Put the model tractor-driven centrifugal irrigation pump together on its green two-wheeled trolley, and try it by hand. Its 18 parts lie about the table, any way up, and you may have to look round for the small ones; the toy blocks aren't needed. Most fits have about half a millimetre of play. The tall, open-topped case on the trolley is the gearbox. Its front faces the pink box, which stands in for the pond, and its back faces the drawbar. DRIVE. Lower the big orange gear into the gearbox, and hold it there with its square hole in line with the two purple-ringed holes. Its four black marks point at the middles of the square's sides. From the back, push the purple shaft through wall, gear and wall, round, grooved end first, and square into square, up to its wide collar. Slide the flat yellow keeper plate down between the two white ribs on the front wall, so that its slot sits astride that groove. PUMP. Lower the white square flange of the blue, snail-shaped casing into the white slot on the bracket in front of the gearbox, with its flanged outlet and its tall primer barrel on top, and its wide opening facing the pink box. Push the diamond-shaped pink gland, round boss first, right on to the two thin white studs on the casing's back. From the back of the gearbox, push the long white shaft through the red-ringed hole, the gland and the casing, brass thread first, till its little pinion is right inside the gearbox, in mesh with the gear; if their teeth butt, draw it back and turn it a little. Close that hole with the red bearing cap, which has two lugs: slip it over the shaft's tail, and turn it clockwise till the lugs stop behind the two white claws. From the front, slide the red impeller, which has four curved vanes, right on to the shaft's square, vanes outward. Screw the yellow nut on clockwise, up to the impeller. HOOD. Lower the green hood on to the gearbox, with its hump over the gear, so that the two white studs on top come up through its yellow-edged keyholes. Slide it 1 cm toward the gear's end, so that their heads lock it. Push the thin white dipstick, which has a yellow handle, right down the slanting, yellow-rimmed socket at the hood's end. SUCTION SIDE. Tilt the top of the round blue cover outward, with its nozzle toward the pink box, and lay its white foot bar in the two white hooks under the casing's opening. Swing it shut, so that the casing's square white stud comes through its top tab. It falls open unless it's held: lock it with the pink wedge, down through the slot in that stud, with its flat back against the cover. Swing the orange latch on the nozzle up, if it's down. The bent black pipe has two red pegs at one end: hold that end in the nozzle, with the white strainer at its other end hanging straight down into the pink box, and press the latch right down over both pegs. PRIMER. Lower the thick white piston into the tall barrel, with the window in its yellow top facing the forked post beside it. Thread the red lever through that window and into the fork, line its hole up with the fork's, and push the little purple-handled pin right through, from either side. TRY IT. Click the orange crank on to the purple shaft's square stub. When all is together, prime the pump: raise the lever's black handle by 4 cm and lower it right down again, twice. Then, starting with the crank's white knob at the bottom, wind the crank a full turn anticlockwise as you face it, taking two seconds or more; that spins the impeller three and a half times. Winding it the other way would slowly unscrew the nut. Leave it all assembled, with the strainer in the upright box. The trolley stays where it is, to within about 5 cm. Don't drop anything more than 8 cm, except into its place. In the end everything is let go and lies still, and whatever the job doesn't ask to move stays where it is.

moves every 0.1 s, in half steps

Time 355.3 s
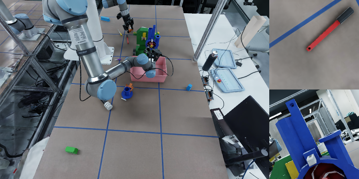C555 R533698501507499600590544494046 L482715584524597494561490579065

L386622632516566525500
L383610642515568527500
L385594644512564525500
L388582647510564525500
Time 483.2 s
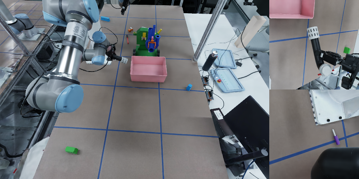C555 R455697465515589544525454585036 L471638523466567434507431427044

R588390680572454451490
R589370668571454443490
R590348666574450435490
R587334654571452427490
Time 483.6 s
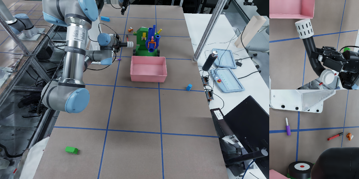C555 R467680490521563575492425565036 L471637523466567434507431427044

R577336631565456427490
R560354603554464435490
R543388572539474450490
R526428546525484467490
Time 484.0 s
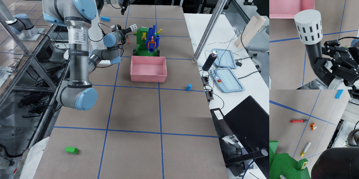C555 R474664502521539590464418544036 L471637523466567434507431427044

R517458527514490481490
R509480513507496489490
R505492508504498496490
R502496504
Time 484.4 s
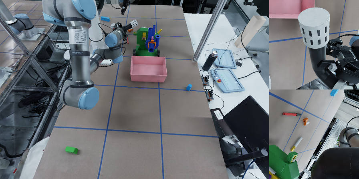C555 R476659505520532593455419538036 L471637523466567434507431427044

R502500504
hold
hold
hold
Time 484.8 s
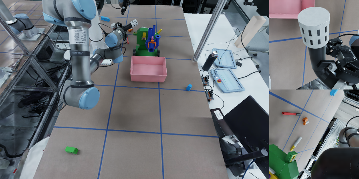C555 R476659506520531593455419537036 L471637523466567434507431427044

hold
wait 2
L500500500500500500511
L500500502500500500511
L500500502500500500511
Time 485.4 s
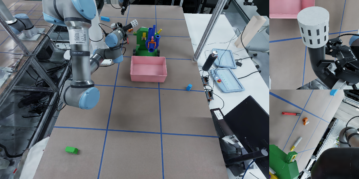C555 R476659506520531593455419537036 L471637523466567434507431427044

L500500502500500500511
L500500500500500500506
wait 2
L514526477502494500500
L537584424506484501500
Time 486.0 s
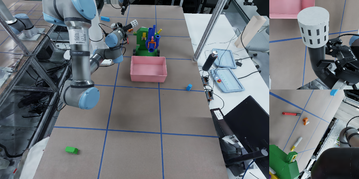C555 R476659505520531593455419537036 L472638523466567434507432427055

L556644374508474503500
L555660362508472503500
L542630390506476503500
L523588425504484502500
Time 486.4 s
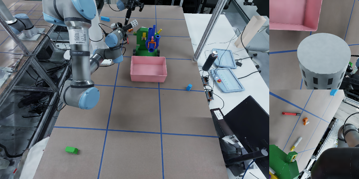C555 R476659505520531593455419537036 L478655509472569433516434426055

L510550459502492502500
L504524478
L501512488
L499504492
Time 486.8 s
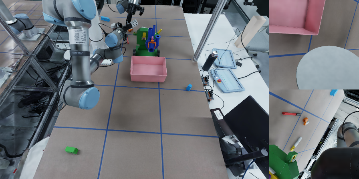C555 R476659505520531593455419537036 L480659506474569433518435426055

L497502494
hold
hold
hold
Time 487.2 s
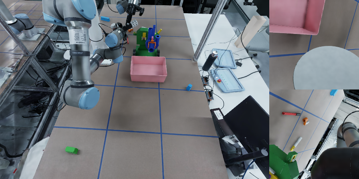C555 R476659505520531593455419537036 L479659505474569433518435426055

hold
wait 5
L502500502500500500460
L502500502500500500460
L502500502500500500460
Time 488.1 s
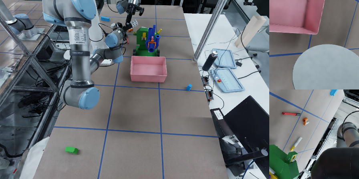C555 R476659505520531593455419537036 L479659505473569433518435426052

hold
L502500502500498498460
L502500500500498498463
L502500500500498498463
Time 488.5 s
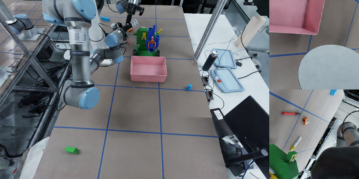C555 R476659506520531593455419537036 L479659505474569432518435426037

L500502500500500500463
hold
hold
hold
R500502498500500500514
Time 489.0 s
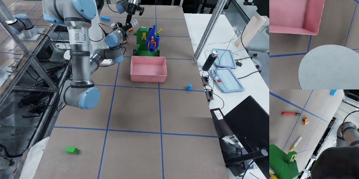C555 R476659506520531593455419537036 L479659505474569432518435426037

R500500498500500500512
R500500498500500500512
R500500498500500500512
R499492490500500500512
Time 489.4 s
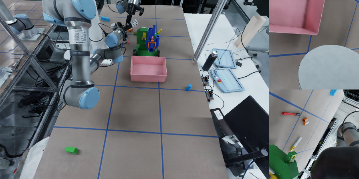C555 R476659505520531593455419537049 L479659505474569432518435426037

R496486480
R495478472
R495472466
R494468462
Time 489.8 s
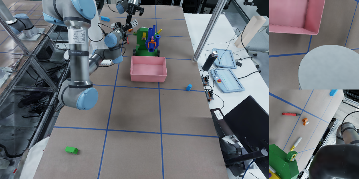C555 R476657503520531593455419537048 L479659505474569433518435426037

R495468464
R495476472
R496482482
R499490490
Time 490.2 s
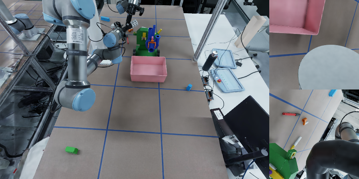C555 R475654499520531593455419537048 L479659505474569433518435426037

R500494496
R500496498
R502496498
R502496500
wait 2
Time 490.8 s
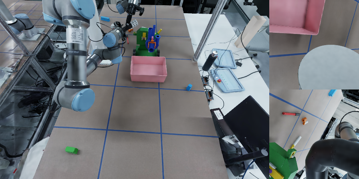C555 R475653499520531593455419537048 L479659505474569432518435426037

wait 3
L494500505500496500490
L478498518496488502490
L455494538489474507490
L430482563479460514490
L410456587470448523490
